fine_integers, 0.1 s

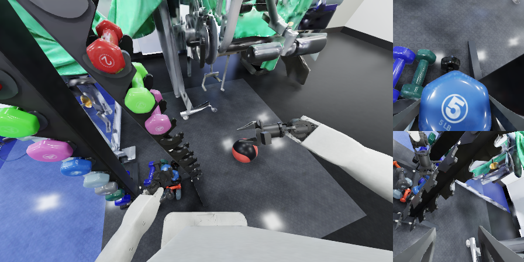R 461 -145 702, 9 91 -41, 71 23 67, 51. L 418 252 344, 71 -4 -71, 18 -95 24, 69. Base. Camera 159 58 1168, 57 -1 -82, 0 -100 0
46079,-14490,70189,-9824,-21698,-14624,5095,41750,25228,34379,27402,3894,11253,6924,0,0,0

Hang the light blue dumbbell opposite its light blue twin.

44596,-13108,65765,-11245,-20703,-13094,5204,40019,23835,35118,27241,1326,11148,2814,-8,15,-4
